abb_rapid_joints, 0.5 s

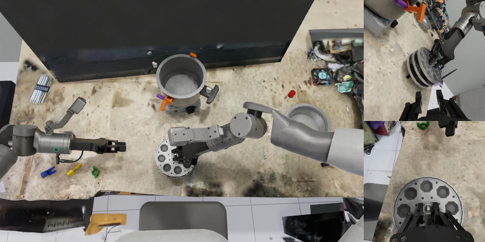R joints 104 44 -122 -111 66 14 31, 316 20 87, -11 70 -71, 99 16 1, 17. L joints -84 77 112 -94 -97 33 -63, 336 177 108, 0 -97 -26, -50 -22 84, 26. Camera 146 0 849, 34 0 -94, 0 -100 0
T_ROB_R: MoveAbsJ [103.6,43.9,-121.9,-111.2,66.3,13.8,31.4], vmax, fine, tool0;
T_ROB_R: g_MoveTo 17.0;
T_ROB_L: MoveAbsJ [-83.8,77.1,111.8,-94.4,-96.7,33.0,-62.6], vmax, fine, tool0;
T_ROB_L: g_MoveTo 26.5;

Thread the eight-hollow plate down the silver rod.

T_ROB_R: MoveAbsJ [103.5,43.9,-122.0,-111.2,66.2,13.7,31.3], vmax, fine, tool0;
T_ROB_R: g_MoveTo 32.0;
T_ROB_L: g_MoveTo 25.8;
